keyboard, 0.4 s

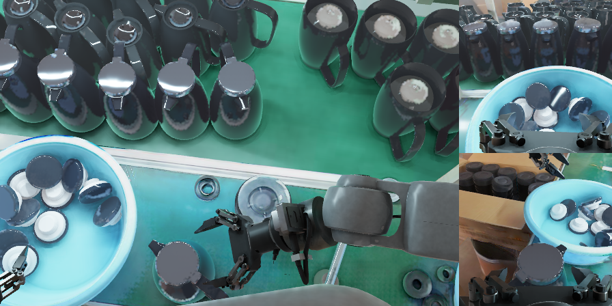R -49 840 114, -75 64 -14, -19 0 98, 89. L -411 856 137, 6 57 82, 99 4 -11, 89. Camera 1087, 0 94 35, 100 0 0

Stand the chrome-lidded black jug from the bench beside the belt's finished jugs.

R> a26 f19
